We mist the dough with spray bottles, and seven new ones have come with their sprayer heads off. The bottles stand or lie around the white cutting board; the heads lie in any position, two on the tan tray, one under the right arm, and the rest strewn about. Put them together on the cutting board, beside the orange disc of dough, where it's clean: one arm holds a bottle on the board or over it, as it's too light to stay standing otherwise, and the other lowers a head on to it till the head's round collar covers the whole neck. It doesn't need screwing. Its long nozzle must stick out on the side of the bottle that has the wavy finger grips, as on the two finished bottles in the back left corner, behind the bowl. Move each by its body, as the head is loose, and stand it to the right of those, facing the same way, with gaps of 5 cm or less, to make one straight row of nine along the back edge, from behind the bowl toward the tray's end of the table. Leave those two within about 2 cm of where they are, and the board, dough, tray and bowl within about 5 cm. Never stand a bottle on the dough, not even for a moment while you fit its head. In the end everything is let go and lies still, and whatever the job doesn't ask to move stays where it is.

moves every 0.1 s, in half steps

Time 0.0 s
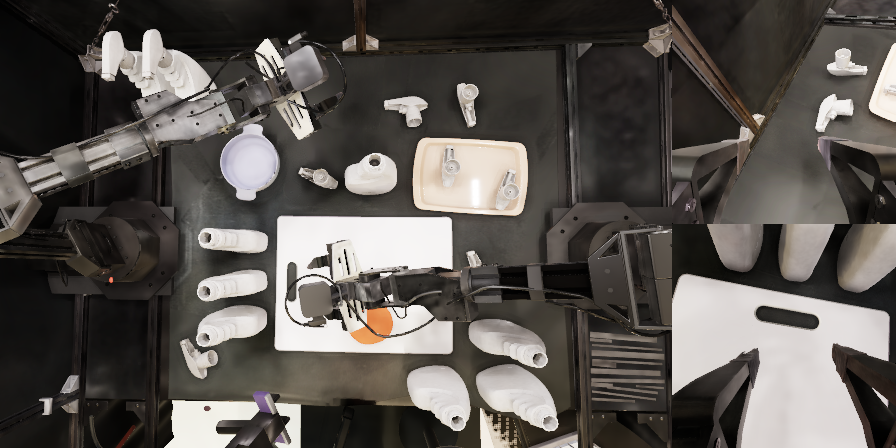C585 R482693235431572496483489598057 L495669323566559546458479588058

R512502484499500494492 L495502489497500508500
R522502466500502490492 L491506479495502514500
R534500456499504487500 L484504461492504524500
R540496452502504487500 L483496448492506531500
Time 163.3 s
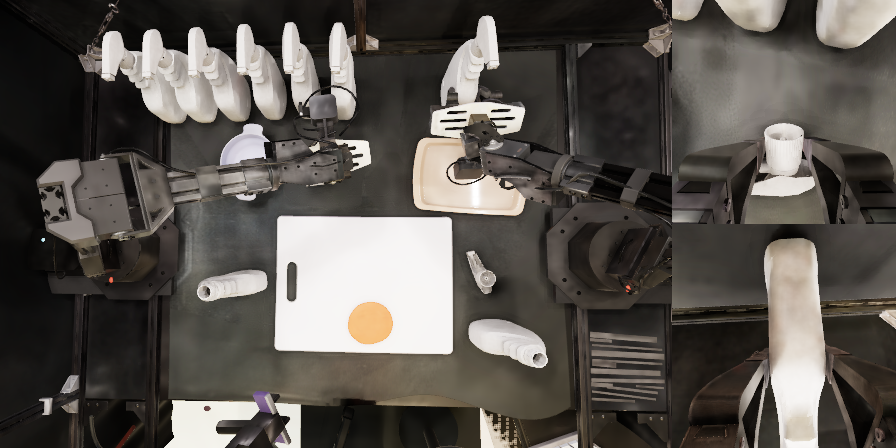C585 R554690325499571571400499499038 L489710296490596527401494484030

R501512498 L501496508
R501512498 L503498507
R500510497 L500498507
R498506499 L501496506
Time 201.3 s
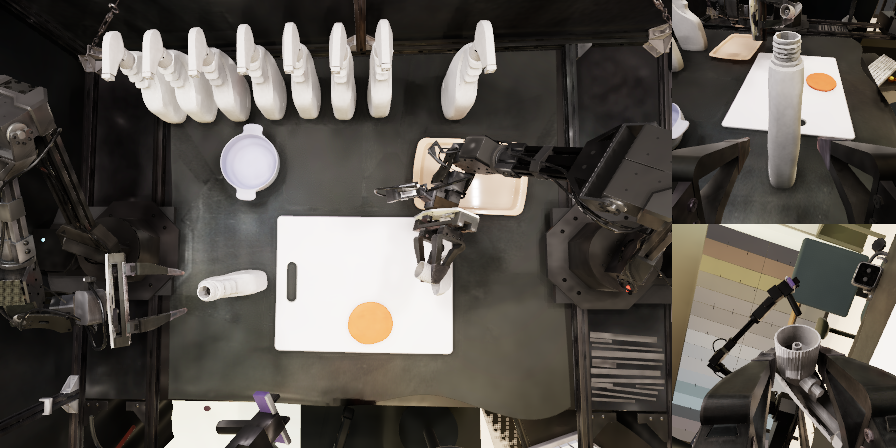C585 R533673236468487406466594498030 L430675231591541508490502599057

hold
hold
hold
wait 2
L514506501
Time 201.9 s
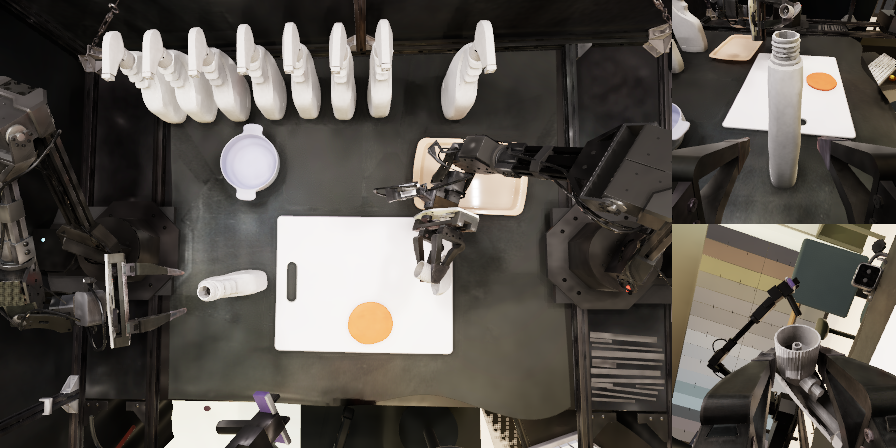C585 R533673236468487406466594498030 L430675231591541508491500600057

L529512504
L540518507
L543518506
L542518503
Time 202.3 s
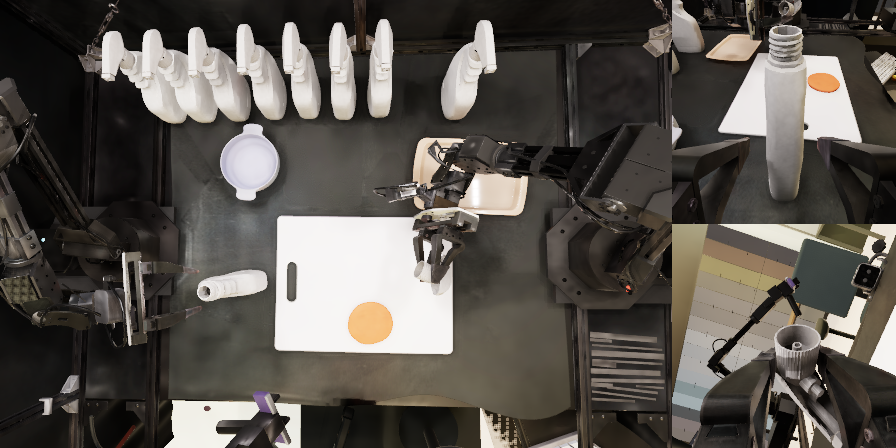C585 R533673236468487406466594498030 L436678232591541508491500600057

L540516502500498500500
L535514503
L530512502
L519508501
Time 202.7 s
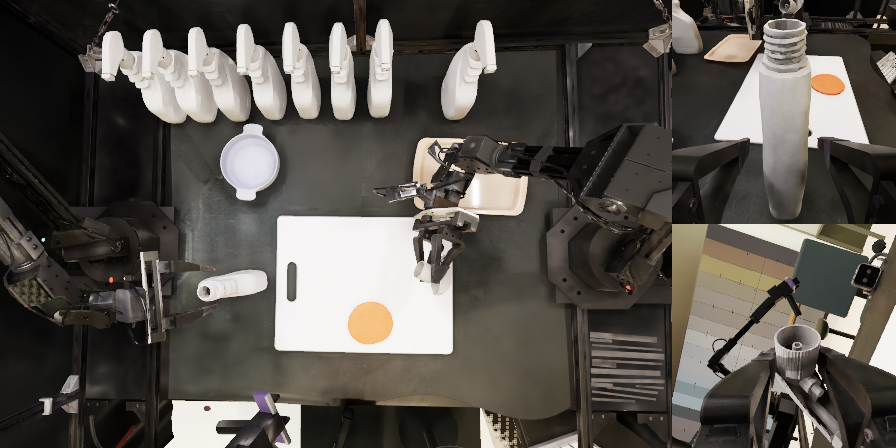C585 R533673236468487406466594498030 L442680233591541510490499600057

L510504500
R493494500495500494490 L504500498497500498494
R486486499489502487490 L502500501497498498494
R473474500482504480490 L502498501497498500460
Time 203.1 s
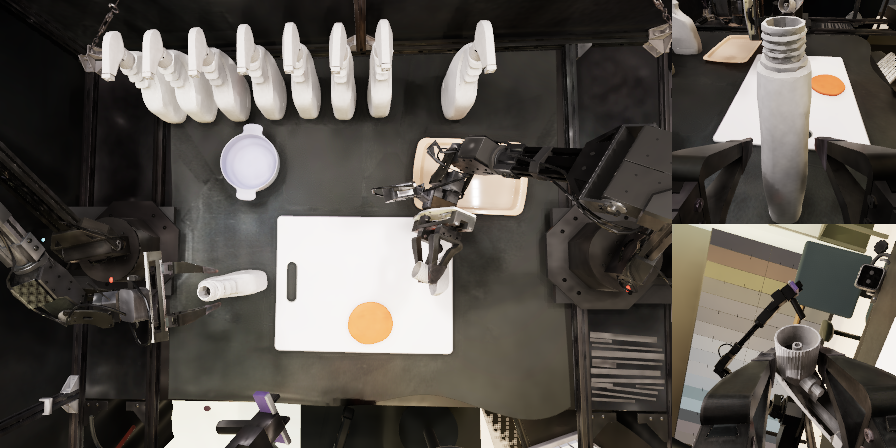C585 R531672236467485407471595495030 L442681232591540509490499600045

R464468499479506475490 L502498501497498500460
R457460498475506470490 L502498501497498500462
R452458498475508467490 L500498500497500500465
R449460495475508467490 L500498500498500499465
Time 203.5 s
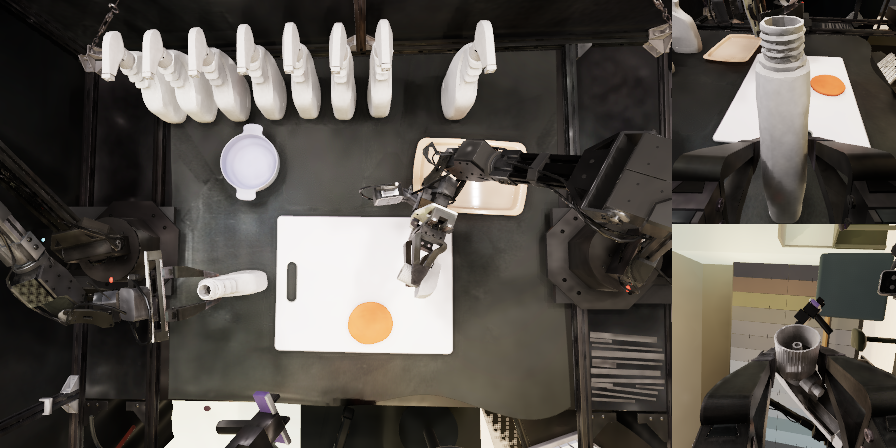C585 R524665235460478411490598480030 L443681233591540509490500599035

R447460494475508467490 L501498498500500500465
R447462491475506467490 L500482500
R447462491475506467490 L501462498
R449464492476506468490 L527454487501500496490
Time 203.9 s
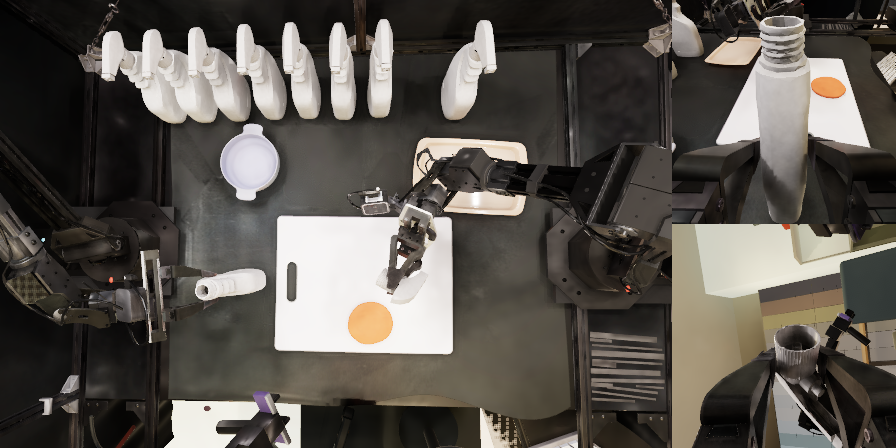C585 R515659234451474417511593465030 L443677233591540510490498600035

R451466492478506469490 L554456477503502492490
R465474497485504479490 L551468480503502492490
R465474494484504478490 L556478474502506494490
R459472495480504473490 L567482462501512496490
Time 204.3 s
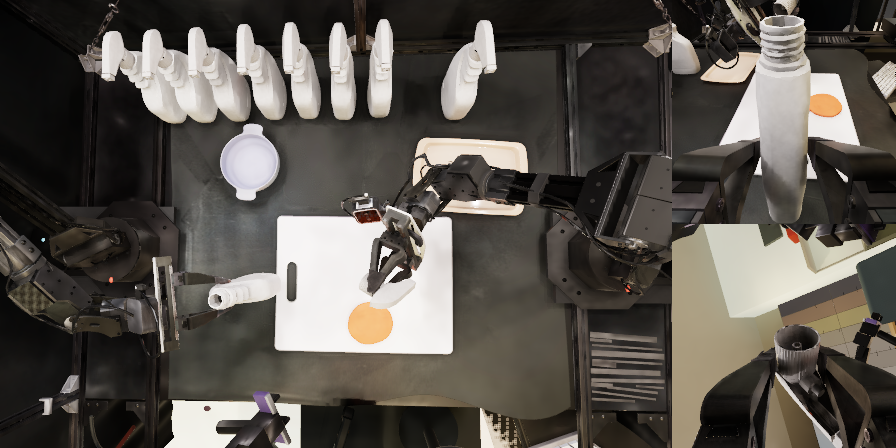C585 R508655232445473421525585453029 L452673230593537509492496600035

R467478494484504481490 L553488472500508497490
R466476493482504480490 L552492476498508499490
R459472492477506474490 L558490471496510499490
R453468490475506470490 L565494478494508501490
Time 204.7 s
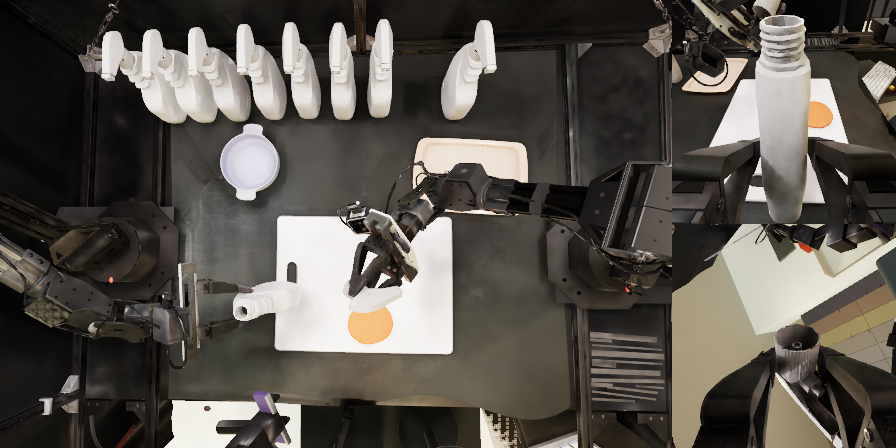C585 R502652230438473426537573442029 L462673226593538505497496600035

R452468488475506467490 L563498481493508503490
R453470490473506468490 L554498487496508502490
R451470492473508468490 L550496492496506502490
R453476493472508467490 L545494496
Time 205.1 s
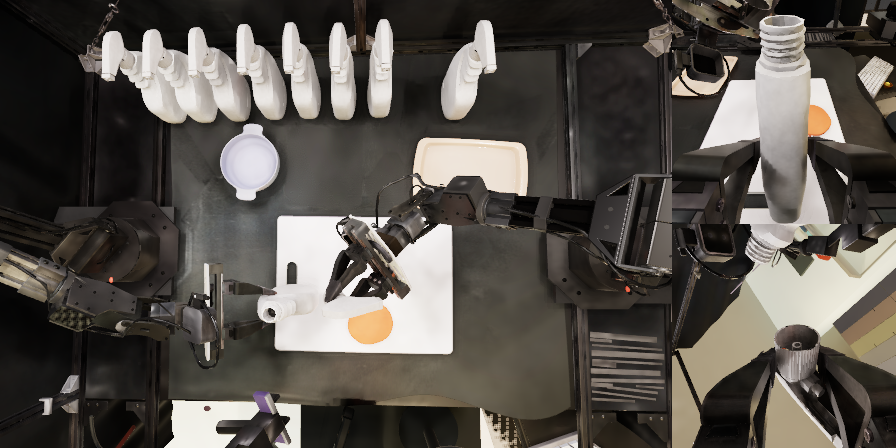C585 R495648228431475432548555431029 L470675225591540501500496600035

R454474492471508469490 L543492499494502501490
R456476493472508470490 L538492503
R456478493472508470490 L533494506
R457482494471508469490 L528496503498498496490
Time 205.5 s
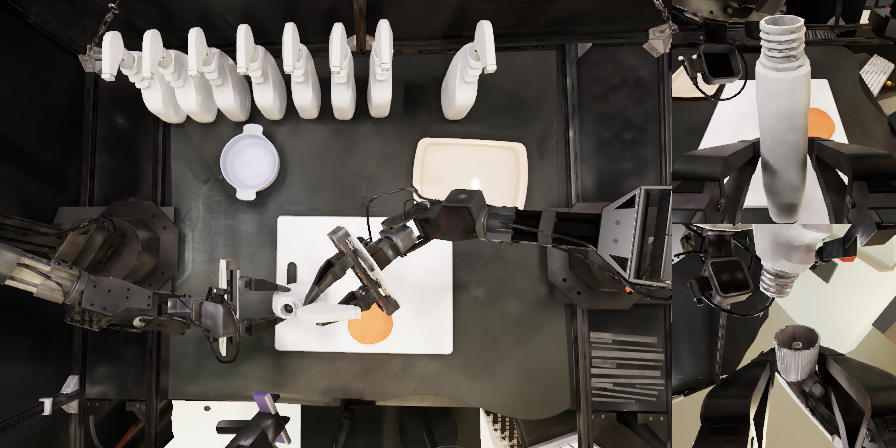C585 R486646226422479440554528420029 L476677227591542500501497600035

R461484496471508472490 L523498502
R474486498481506482490 L516494499
R477486501485506487490 L513494499496500495490
R478488499485506487490 L508498499496500495490
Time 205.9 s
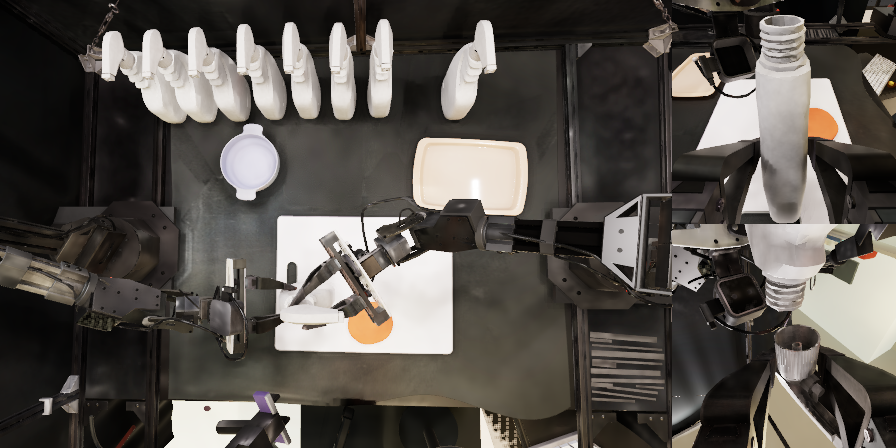C585 R482645226418483446553511416029 L478678227591542500501498600035

R478488499483506485490 L507500497
R484490498488504489490 L503500500
R487494501492502494490
R489498502492502494490 L499496502
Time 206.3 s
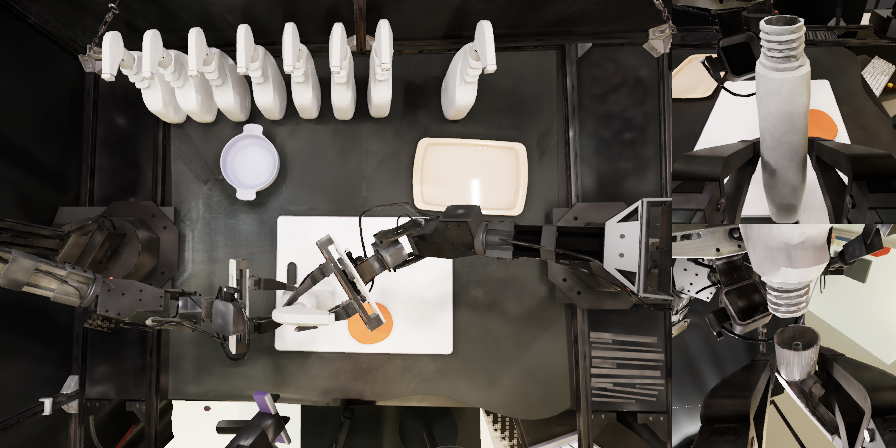C585 R479645225415486449551502414029 L479679226591541500501498600035

R489504502492502494490 L500494500
R490506500494502495490 L499494502
R492506501 L500496500
R494504501
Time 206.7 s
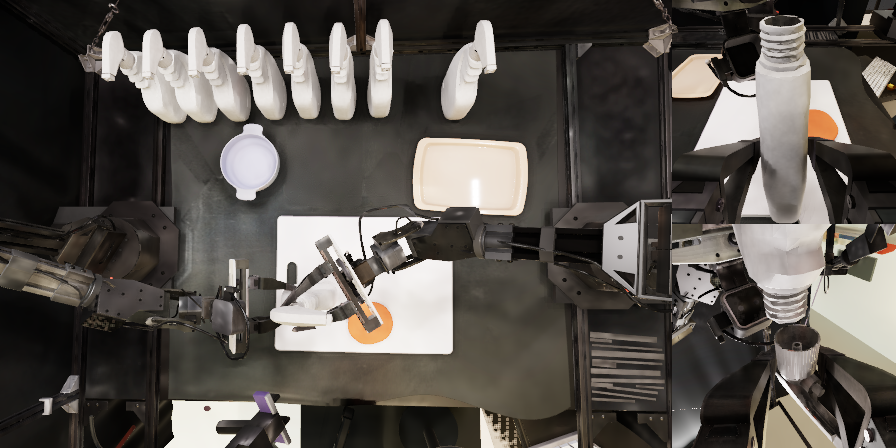C585 R479646225414486450550499414029 L479679227591541500501498600035

R496504502 L500496500
R495502504 L500496500
R496502502
R496502502
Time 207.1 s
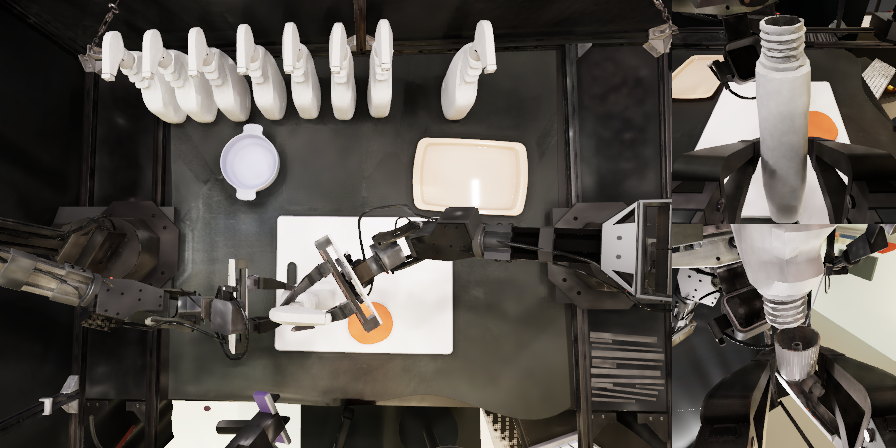C585 R478646225414486450550498414029 L479679227592540500500499600035

hold
hold
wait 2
R498502503500498497490
R496504505501496496490
